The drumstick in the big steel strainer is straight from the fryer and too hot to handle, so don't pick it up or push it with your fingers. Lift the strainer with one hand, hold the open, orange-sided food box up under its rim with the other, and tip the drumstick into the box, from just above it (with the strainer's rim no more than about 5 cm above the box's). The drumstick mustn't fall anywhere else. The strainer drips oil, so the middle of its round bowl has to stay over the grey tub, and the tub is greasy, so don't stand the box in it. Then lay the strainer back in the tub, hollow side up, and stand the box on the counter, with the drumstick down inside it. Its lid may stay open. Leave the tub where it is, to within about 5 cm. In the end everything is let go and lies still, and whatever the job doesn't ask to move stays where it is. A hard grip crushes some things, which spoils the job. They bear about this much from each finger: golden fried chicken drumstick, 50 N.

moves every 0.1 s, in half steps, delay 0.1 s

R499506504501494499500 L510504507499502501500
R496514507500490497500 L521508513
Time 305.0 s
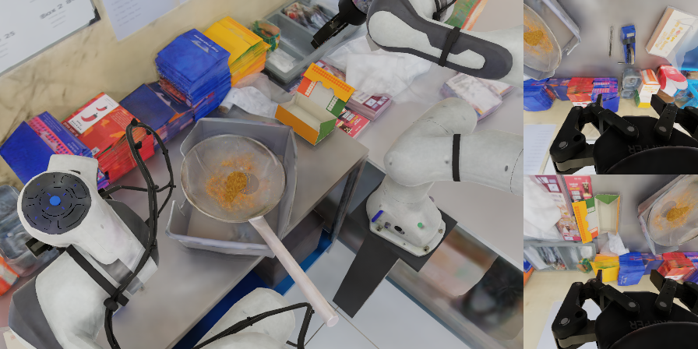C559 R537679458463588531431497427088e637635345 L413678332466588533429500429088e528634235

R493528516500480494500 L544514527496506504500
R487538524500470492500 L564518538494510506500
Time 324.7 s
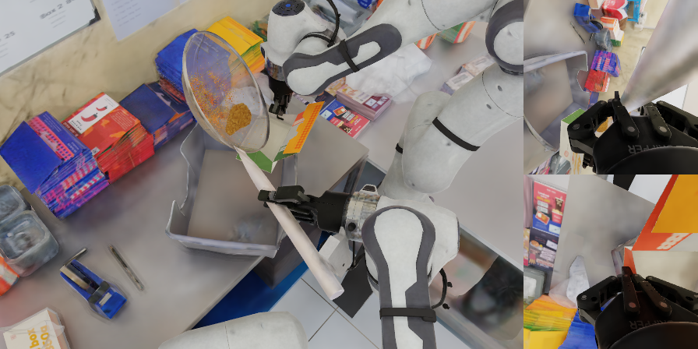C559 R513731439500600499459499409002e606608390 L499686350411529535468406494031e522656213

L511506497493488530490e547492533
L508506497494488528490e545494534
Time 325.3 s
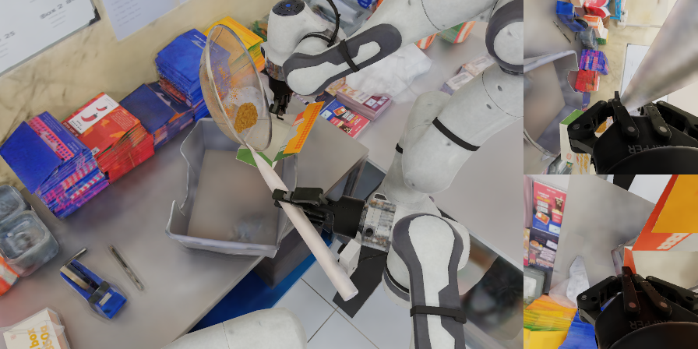C559 R513731439500600499459499409002e606608390 L505686351407513535484401495031e528658216

L497506494496486521490
L497506494496486521490
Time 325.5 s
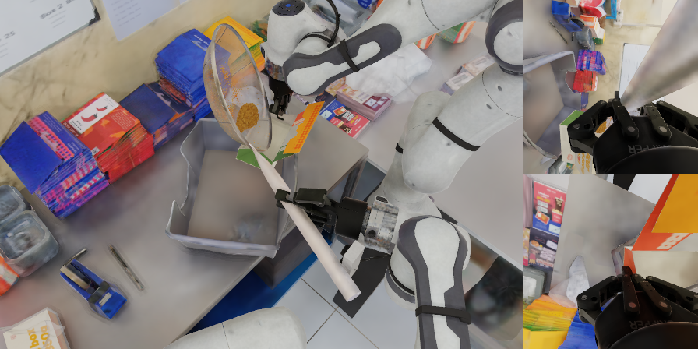C559 R513731439500600499459499409002e606608390 L506686351407509535489401495031e529659216

L493504496496488518490
L487504493496488513490
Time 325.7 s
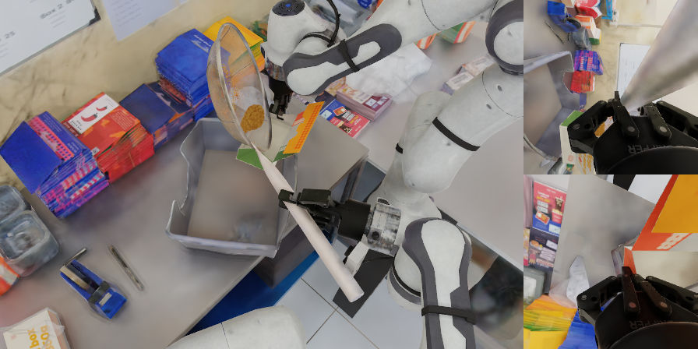C559 R513731439500600499459499409002e606608390 L508687351406505535493400495031e531659217

L482502493497488508490
L477500491497486506490
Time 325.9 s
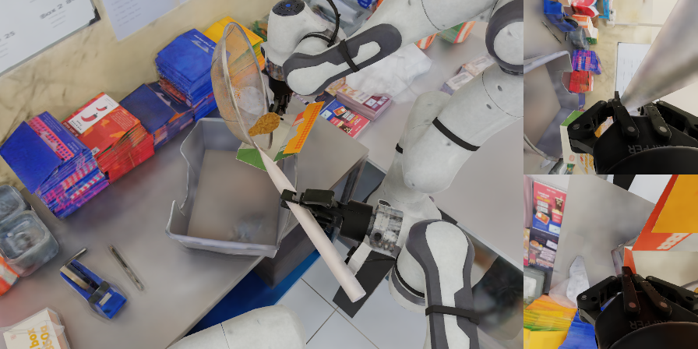C559 R513731439500600499459499409002e606608390 L509687351406503535495400496031e532660217

L475500491499486504490
L476502493496486504490
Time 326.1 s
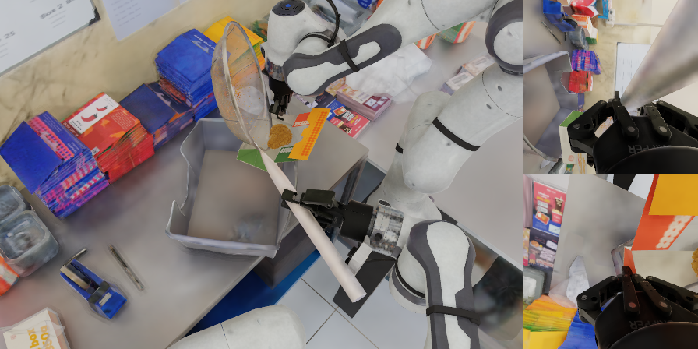C559 R513731439500600499459499409002e606608390 L509687351406502535496400495031e532660217

L480504494497490503490
L487506499496494501490
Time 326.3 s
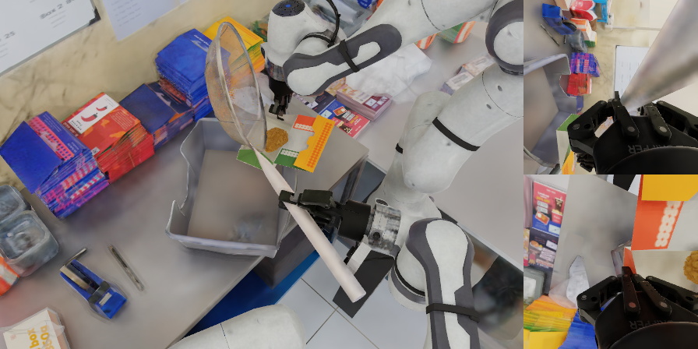C559 R513731439500600499459499409002e606608390 L507686350405501532497400495031e533660218

L496506499
L500504497
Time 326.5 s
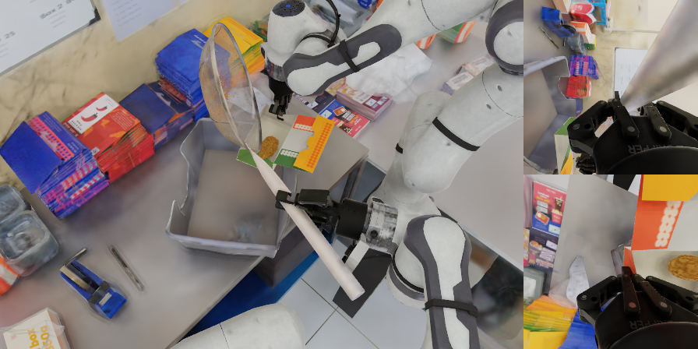C559 R513731439500600499459499409002e606608390 L506687351405501530498400495031e534660219

L503502497
hold
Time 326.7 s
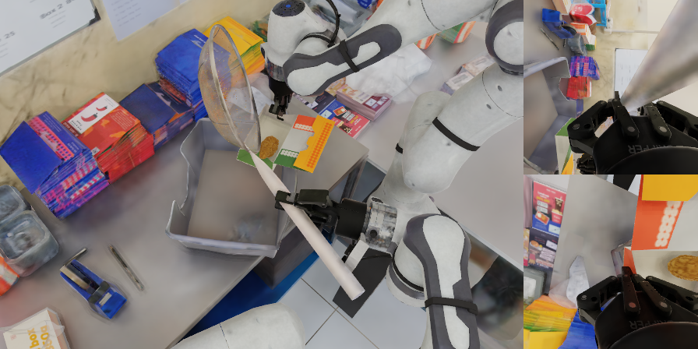C559 R513731439500600499459499409002e606608390 L506687350404501529498400496031e534659220

hold
hold
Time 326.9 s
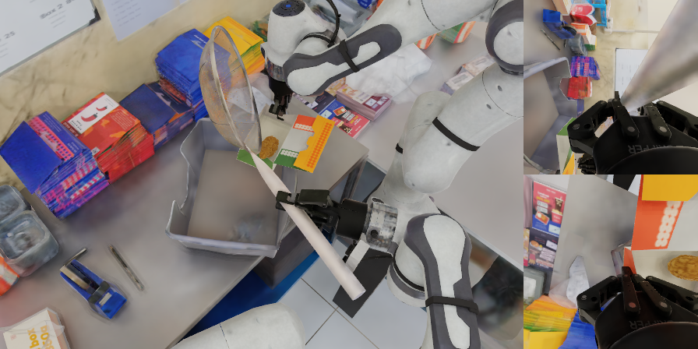C559 R513731439500600499459499409002e606608390 L506687350404501529498400497031e534659220

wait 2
R503500503 L493496499501500496490
R504500507 L486492497501500490490
R508500514500496500498 L475486497503500477490
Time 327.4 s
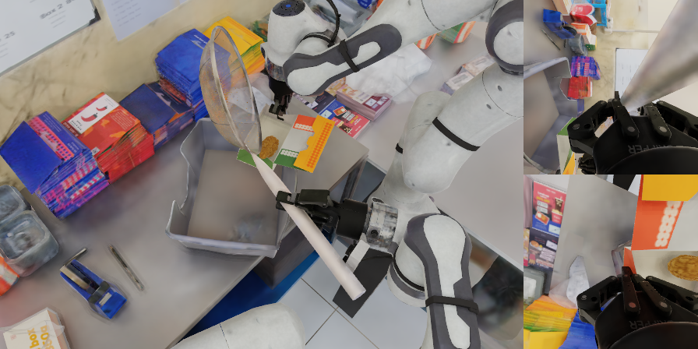C559 R513731439500600499459499409002e606608390 L506687351404502529497400497031e534658220

R511498523500494500498 L463484497501500467490
R518498541500484500498 L448484496502502456490
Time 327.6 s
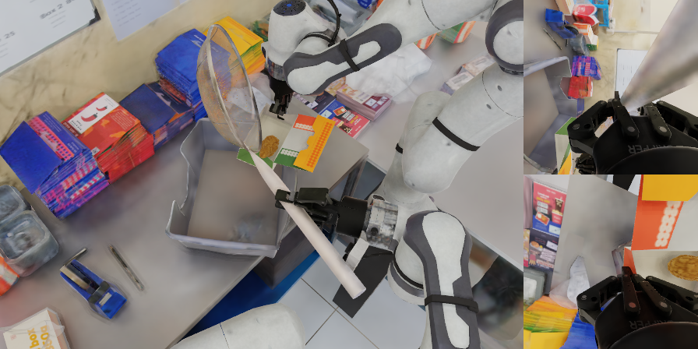C559 R514731440500600498459499409002e606608390 L505685350404505529493400495031e533658219

R522498557501476499498 L439488496499504448490
R525496576501464499498 L434494498497506443490
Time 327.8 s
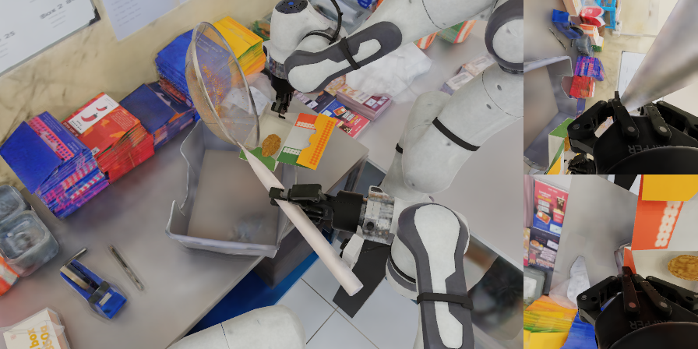C559 R515731441499600498462498408002e606608391 L502682350405513528484402493031e530655218

R527496592503458497498 L435500500496508439490
R528498605506450494498 L445510501497508441490
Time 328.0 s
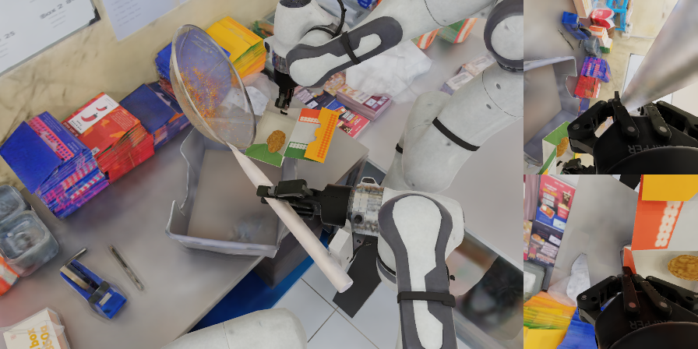C559 R516731444498600497467496406002e606609392 L498680349406522527475403492031e526653217

R531500610507446493498 L458514503500508441490
R529502609507444490498 L480526503503506446490
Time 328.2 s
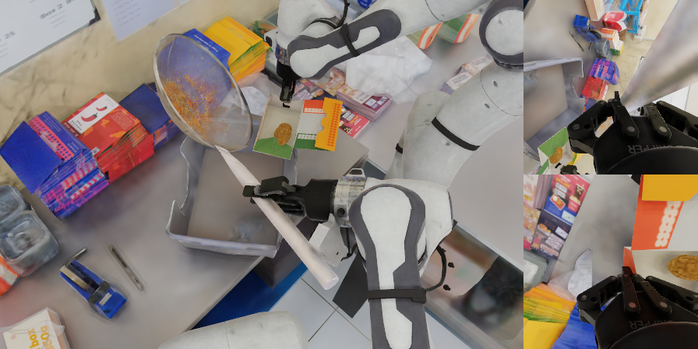C559 R518730452497600497481496402002e605608393 L491679348411538526458409493031e519650215

R529502606506442489498 L500532503506506452490
R528502602506442489498 L523544503509504458490
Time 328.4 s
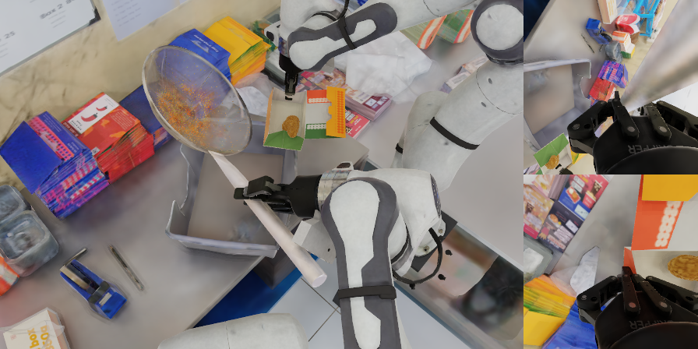C559 R519730459498600497494497400002e603608395 L488681348417550525447416492031e516648214

R529502598506442489498 L538552502509502460490
R528504591506442489498 L549560502511500460490
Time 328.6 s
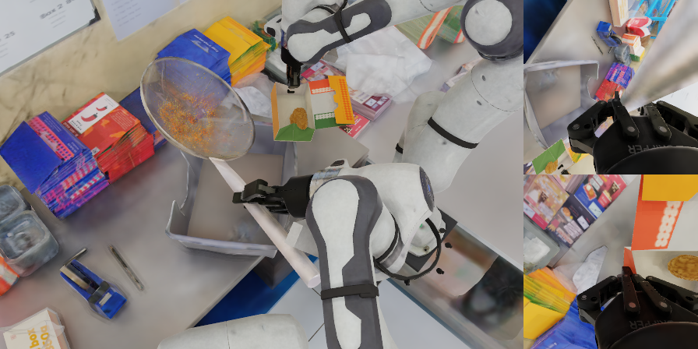C559 R521731465498600498508498400002e600608397 L488684347422558524439421492031e514647214

R527506586504442487498 L555564502513498462490
R520512574503442489498 L558568502514498460490
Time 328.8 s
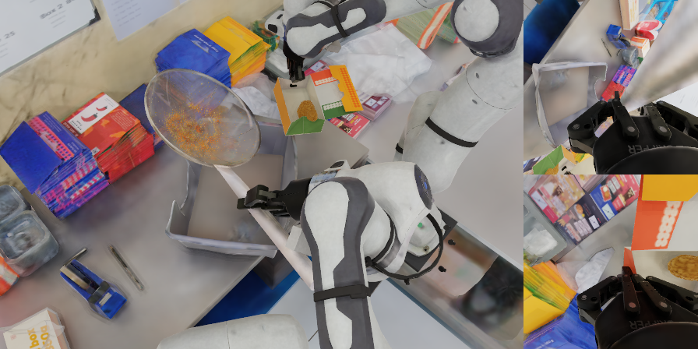C559 R523731470499600499518499402002e598608398 L490687346425562523435425491031e514647214

R513520566503442489498 L559572503516496459490
R504536552503442489498 L565580503516494456490
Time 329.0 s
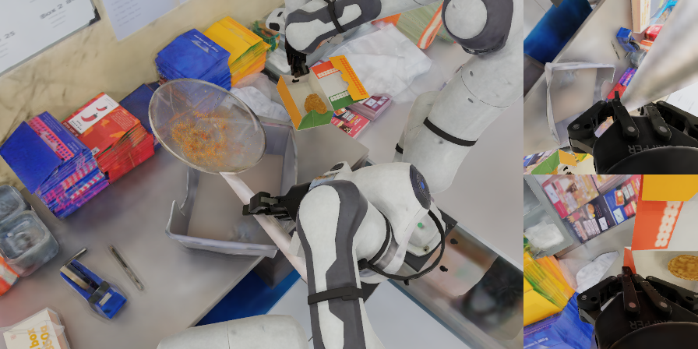C559 R525731476501600500535500406002e595608400 L494693345431569522428432488031e512647213

R494550542503442492498 L566586504514494455490
R491568531501452493498 L564592504514494458490
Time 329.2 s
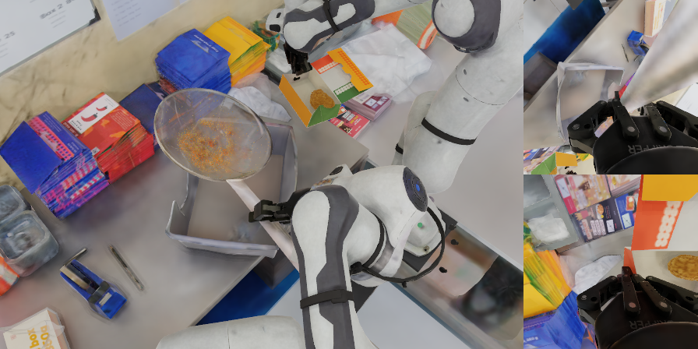C559 R525733480502600501548500412002e591608401 L497698344437575522422439484031e511647213

R491580523501462493498 L558598504513494462490
R496586518501470493498 L555598504513496468490
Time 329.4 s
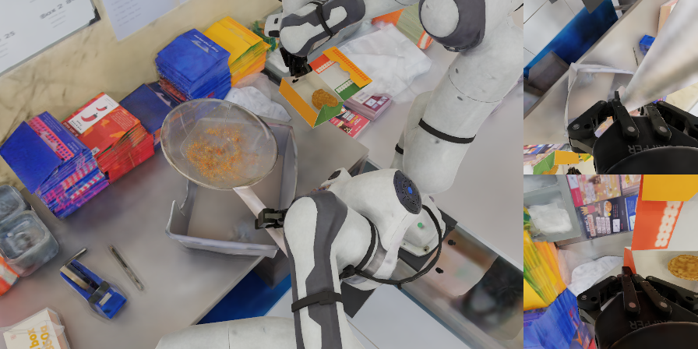C559 R524738481502600502558500419002e586609403 L500705343444580521418447482031e509646213

R500590514501480493498 L545602506511498475490
R501592510500488494498 L538602507510500482490
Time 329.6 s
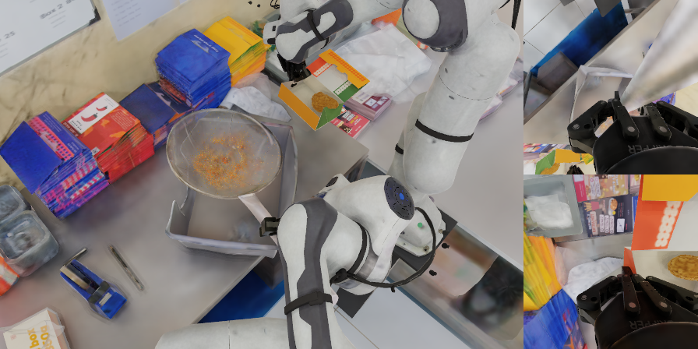C559 R524744482503600502563500423002e580610404 L503712343448583521415452480031e507645213

R503592506500492494498 L533602507510500487490
R503588503499494496498 L528598509509500489490
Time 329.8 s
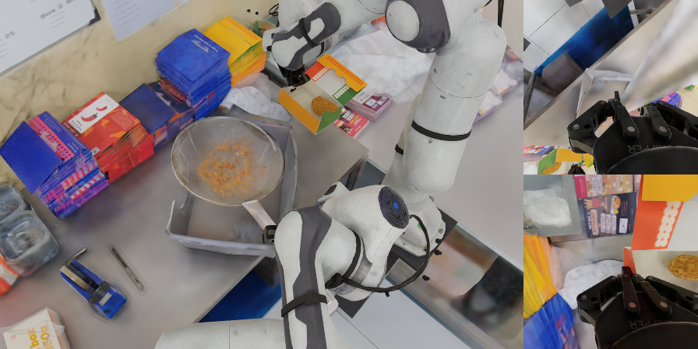C559 R523750483503600503565500424002e574612406 L504719342450584521414454479031e507644213

R504582501499494496498 L527590510509500489490
R507570504500494497498 L525576511509500489490
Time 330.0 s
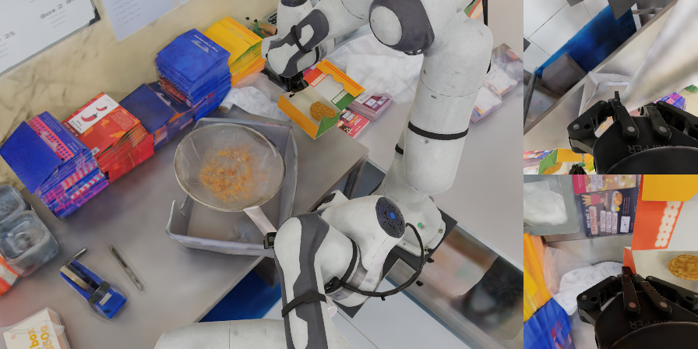C559 R523755483504600503565500424002e569613407 L504724342450584522414454479031e507642214

R508560506 L523564511509500489490
R508548506 L521554513507500490490
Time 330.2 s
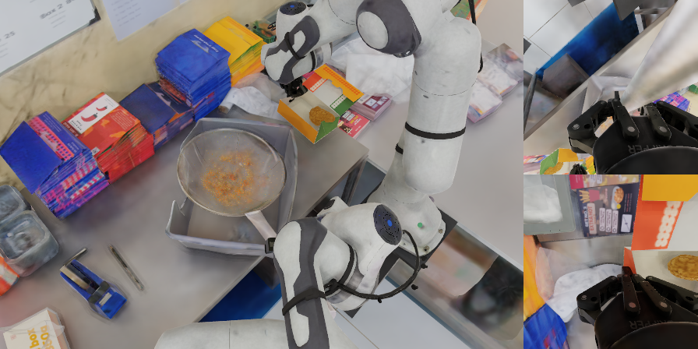C559 R523761482504600503566500425002e563615408 L505731341451584522413455479031e507639217

R507540504 L517544514509500492490e524496513
R504528504 L514532517509498492490e525504506
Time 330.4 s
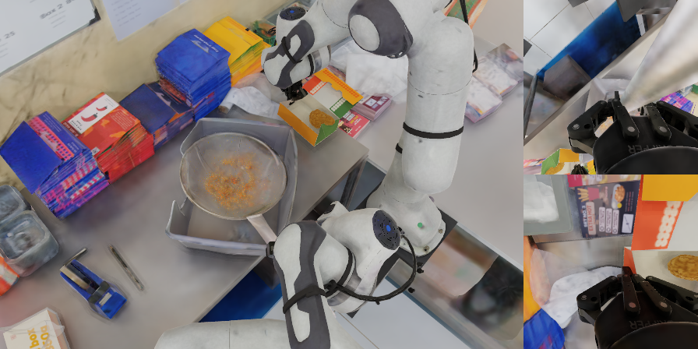C559 R523764483505600504566500425002e561617409 L506734341451584522413455480031e507638219

R504524504 L513524518509498492490
R501522504 L513520521510500490490
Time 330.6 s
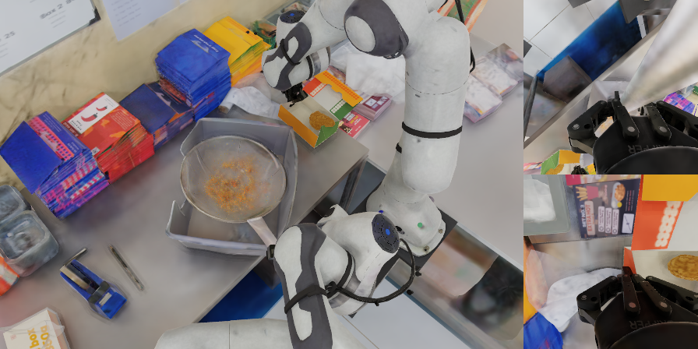C559 R524766482505600504566500425002e559618410 L506737340451584521413455479031e509637220

R501524504 L513522521510500490490
R501522504 L511518520510500490490
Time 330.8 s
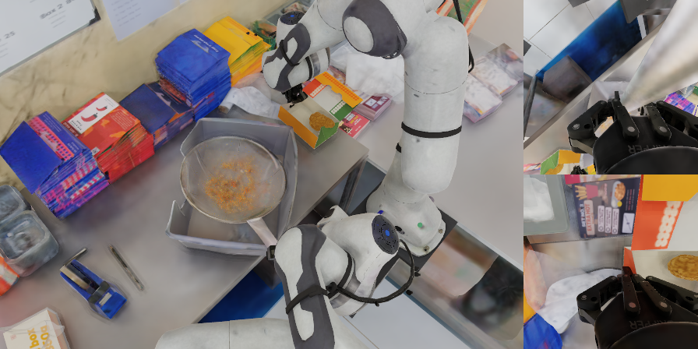C559 R524767482505600504566500425002e558618410 L506738341451584522413455479031e510637220

R503524506 L513520518507500490490
R503524506 L514522517507500490490
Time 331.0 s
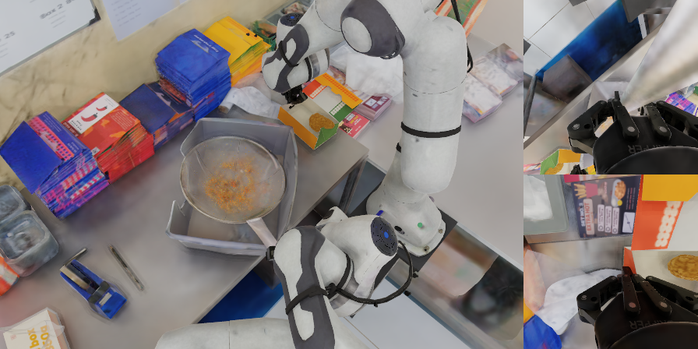C559 R523768482505600504566500425002e558619411 L506740341451584522413455479031e510636221

R503520506 L516520518507500490490e525510503
R503516506 L516516518507500490490e523512500
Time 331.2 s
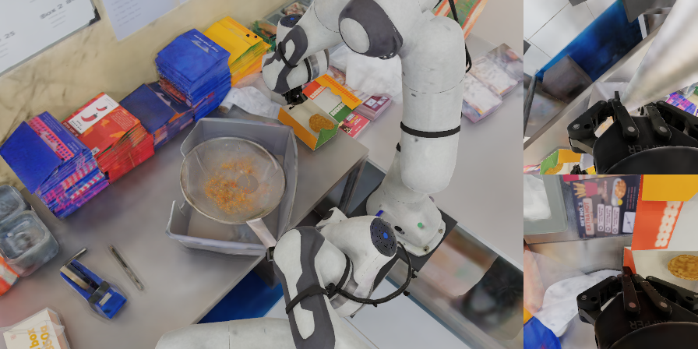C559 R524769482505600504566500425002e557619411 L506740341451584522413455479031e511636221

R501512504 L514510517507500490490
R501510504 L513508516506500492490
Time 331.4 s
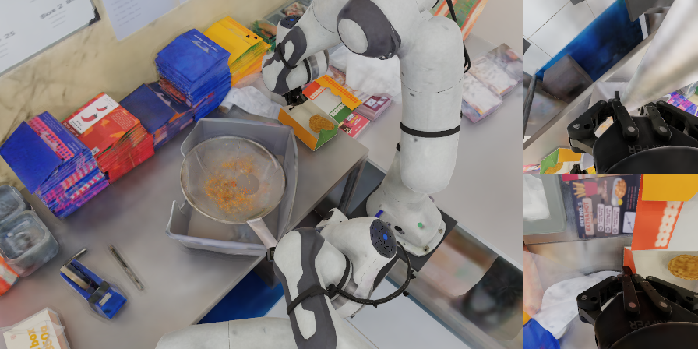C559 R524770482505600504566500425002e556619411 L506741341451584523413455479031e511636221

R501508504 L513506513504500490490
R503506503 L513506513504500490490
